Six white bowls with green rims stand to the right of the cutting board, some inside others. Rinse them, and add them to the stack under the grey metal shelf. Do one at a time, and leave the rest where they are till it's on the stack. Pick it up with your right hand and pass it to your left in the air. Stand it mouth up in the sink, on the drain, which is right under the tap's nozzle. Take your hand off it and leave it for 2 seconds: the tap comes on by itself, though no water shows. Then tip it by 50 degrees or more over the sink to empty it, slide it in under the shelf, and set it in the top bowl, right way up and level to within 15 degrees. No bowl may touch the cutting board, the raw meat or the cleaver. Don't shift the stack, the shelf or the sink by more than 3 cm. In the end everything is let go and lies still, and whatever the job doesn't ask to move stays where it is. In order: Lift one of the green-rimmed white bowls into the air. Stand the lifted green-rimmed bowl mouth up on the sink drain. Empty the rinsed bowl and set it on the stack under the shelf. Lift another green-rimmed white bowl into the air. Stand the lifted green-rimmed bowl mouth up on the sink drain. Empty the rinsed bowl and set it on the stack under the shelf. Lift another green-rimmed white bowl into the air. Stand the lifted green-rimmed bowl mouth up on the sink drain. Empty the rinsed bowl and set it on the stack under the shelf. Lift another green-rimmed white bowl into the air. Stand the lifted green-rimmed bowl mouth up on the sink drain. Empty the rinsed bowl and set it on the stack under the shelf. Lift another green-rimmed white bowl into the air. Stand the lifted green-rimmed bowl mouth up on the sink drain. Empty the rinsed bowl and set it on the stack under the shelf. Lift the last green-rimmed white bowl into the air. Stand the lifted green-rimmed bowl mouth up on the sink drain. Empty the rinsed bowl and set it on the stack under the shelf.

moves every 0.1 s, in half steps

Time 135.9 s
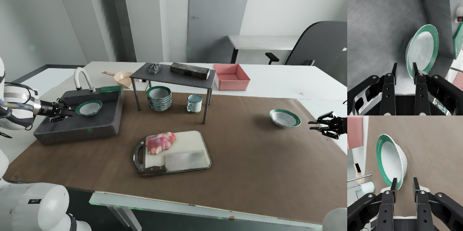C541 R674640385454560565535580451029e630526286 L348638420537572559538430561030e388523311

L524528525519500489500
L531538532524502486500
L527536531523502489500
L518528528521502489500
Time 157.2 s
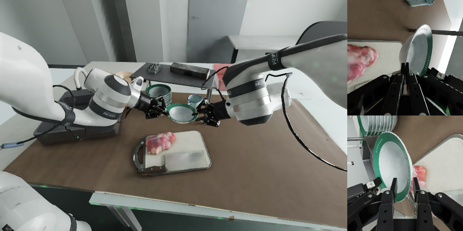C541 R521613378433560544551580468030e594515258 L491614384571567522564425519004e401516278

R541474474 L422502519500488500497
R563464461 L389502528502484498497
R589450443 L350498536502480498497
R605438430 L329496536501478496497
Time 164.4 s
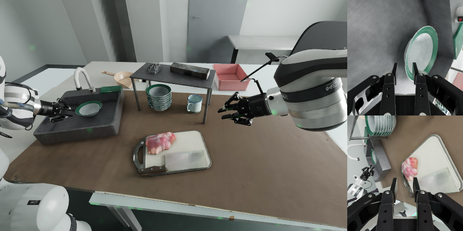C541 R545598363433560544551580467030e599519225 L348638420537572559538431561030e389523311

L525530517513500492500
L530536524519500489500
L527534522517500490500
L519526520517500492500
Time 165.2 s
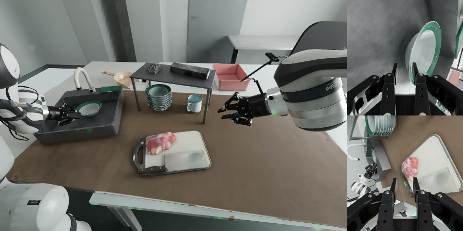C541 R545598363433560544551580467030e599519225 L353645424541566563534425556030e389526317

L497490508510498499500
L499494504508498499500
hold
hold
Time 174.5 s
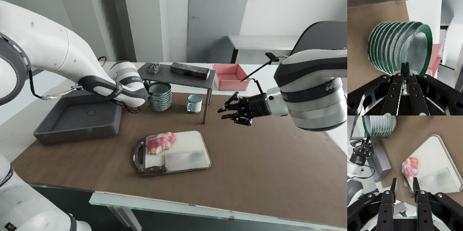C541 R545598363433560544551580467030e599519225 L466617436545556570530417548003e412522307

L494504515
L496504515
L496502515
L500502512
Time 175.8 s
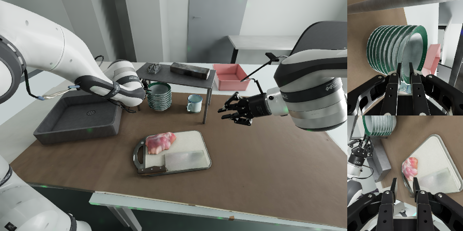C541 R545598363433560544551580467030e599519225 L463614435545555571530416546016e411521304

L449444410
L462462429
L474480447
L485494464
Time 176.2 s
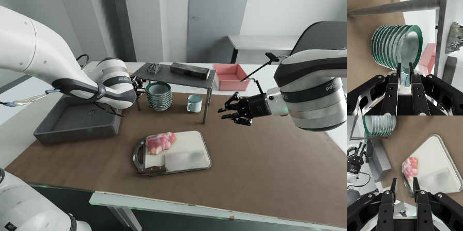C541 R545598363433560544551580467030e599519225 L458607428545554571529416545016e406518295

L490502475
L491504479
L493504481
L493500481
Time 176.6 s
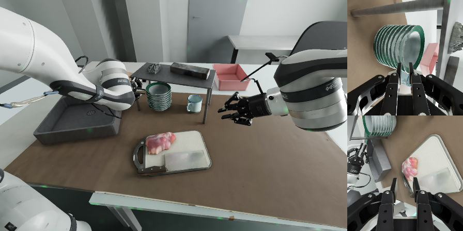C541 R545598363433560544551580467030e599519225 L458608427545555570530417546016e406518294

L496496484
L498494488
L499494494
hold
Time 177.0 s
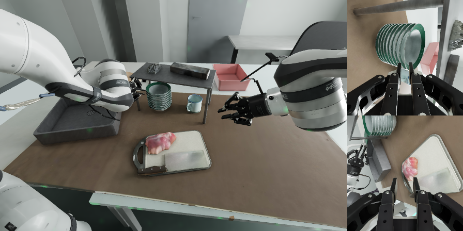C541 R545598363433560544551580467030e599519225 L457607425545555570531417546016e405517292

hold
L499504504
L499504504
L499504504
L499504504
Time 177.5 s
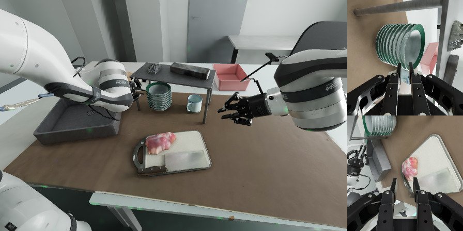C541 R545598363433560544551580467030e599519225 L457607425545555570530417546016e405517292

L501502504
L503502504
L503502504
L503502504
L501502504
L501502504
L501502504
L503504504
L503502504
L503502504
hold
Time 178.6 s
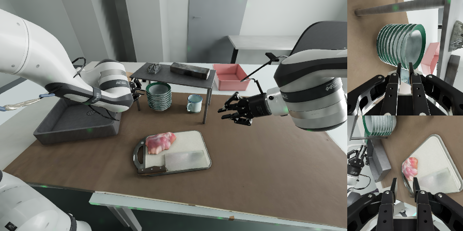C541 R545598363433560544551580467030e599519225 L457608425545556570531417547016e405517292

L503498504
L503498504
L500498502
hold
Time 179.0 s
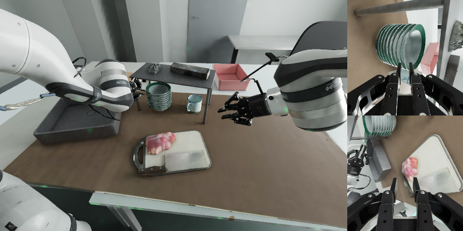C541 R545598363433560544551580467030e599519225 L457608425545556570531417546016e405517292

hold
hold
hold
hold
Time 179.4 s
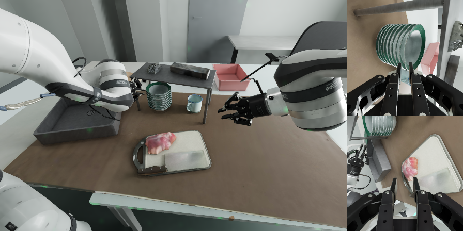C541 R545598363433560544551580467030e599519225 L457608425545556570531417546016e405517292

done
